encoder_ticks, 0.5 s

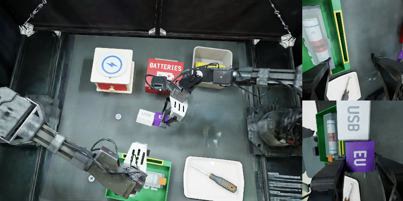R joints -18 7 24 53 49 -34, -2 -32 138, -49 48 -72, 79 -11 -61, 42. L joints -27 22 -12 18 84 160, -146 41 147, 32 -5 -95, 93 -18 32, 66. Camera -182 12 923, 30 0 -95, 4 -100 1
1847,2123,2325,2654,2609,1664,42,1740,2302,1916,2257,3006,3873,66

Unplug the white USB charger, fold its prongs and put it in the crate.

1850,2117,2312,2660,2617,1665,29,1712,2318,1883,2480,3159,3908,65
